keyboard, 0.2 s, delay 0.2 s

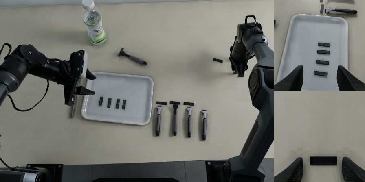R 390 842 432, 21 98 -1, -8 1 -100, 55. L -151 695 286, 62 78 1, -2 2 -100, 48. Camera 863, -1 93 36, 100 1 0

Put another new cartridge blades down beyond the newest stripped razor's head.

R> f1 L> x1
